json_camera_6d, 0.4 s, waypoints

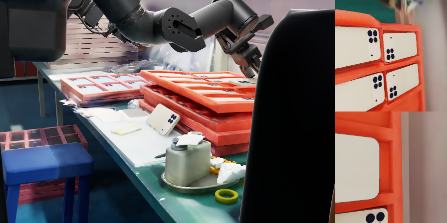R 290 -101 1288, 52 74 43, 39 24 -89, 79. L -81 -220 1445, 76 53 38, 29 25 -92, 107. Camera 403, 1 -96 -26
{"right": {"position": [0.290, -0.101, 1.288], "rotation": [0.762, -0.626, 0.163, 0.388, 0.242, -0.889], "gripper": 0.079}, "left": {"position": [-0.081, -0.220, 1.445], "rotation": [0.586, -0.809, -0.036, 0.290, 0.251, -0.924], "gripper": 0.107}}

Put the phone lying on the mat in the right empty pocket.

{"right": {"position": [0.305, -0.095, 1.297], "rotation": [0.770, -0.617, 0.163, 0.388, 0.249, -0.887], "gripper": 0.067}, "left": {"position": [-0.081, -0.220, 1.445], "rotation": [0.586, -0.809, -0.036, 0.290, 0.251, -0.924], "gripper": 0.107}}
